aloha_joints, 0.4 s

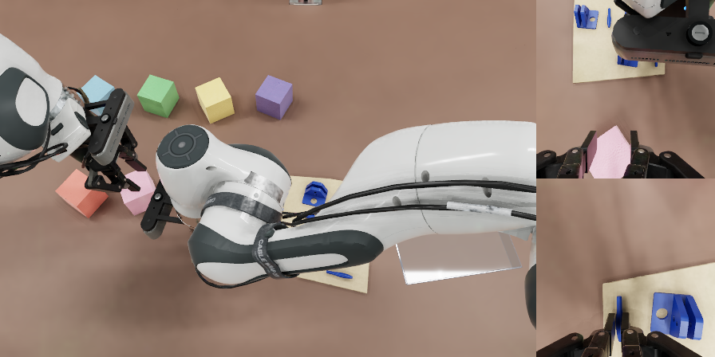R joints 54 58 17 -69 -17 125 -5, 302 164 20, -3 1 -100, 98 -20 -3, 7. L joints 98 0 -121 -150 -42 149 111, 394 317 120, -5 -37 -93, -99 13 0, 36. Camera 2 13 876, 46 7 -88, 5 -100 -5
[1.716, 0.001, -2.114, -2.610, -0.737, 2.597, 1.945, 0.41, 0.934, 1.020, 0.301, -1.201, -0.294, 2.188, -0.086, 0.09]

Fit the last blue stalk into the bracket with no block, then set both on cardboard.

[1.716, 0.002, -2.113, -2.605, -0.739, 2.593, 1.947, 0.41, 0.947, 1.022, 0.282, -1.192, -0.307, 2.185, -0.060, 0.00]
